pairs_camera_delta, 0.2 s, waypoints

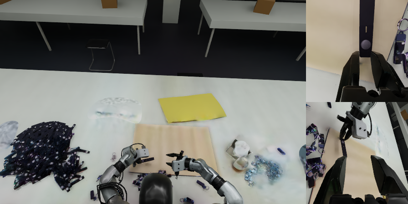R 81 309 887, -83 2 56, 2 -100 6, 37. L -82 376 1040, 32 58 75, 19 73 -65, 17. Camera 1073, 2 -69 -73

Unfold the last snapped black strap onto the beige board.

R: position x=+0 y=+0 z=+0 rotation rx=-0.1 ry=+0.1 rz=+0.0 grip=+1 | L: position x=-15 y=+7 z=+5 rotation rx=-3.3 ry=-6.7 rz=+1.0 grip=-17
